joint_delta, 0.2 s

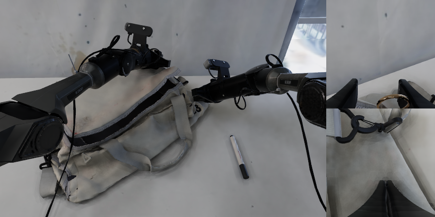R joints 5 143 -106 66 38 -63, 585 -136 46, 51 59 -63, 47 -80 -37, 0. L joints -26 152 -141 -1 14 2, 664 8 154, 86 -36 -36, -40 -91 -5, 43. Camera -5 -26 484, 77 0 -64, 0 -100 -1

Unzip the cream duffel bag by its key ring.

R502508509486506523500 L497497496503511506509
